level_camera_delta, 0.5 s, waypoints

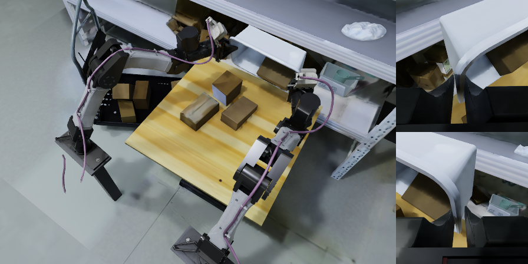R 345 745 678, 10 -11 99, 98 -16 -11, 15. L 136 741 846, 93 -7 35, 36 17 -92, 14. Camera 978, 0 85 53, 100 0 0

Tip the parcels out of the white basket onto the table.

R580566448523502492494 L579543445526501491486
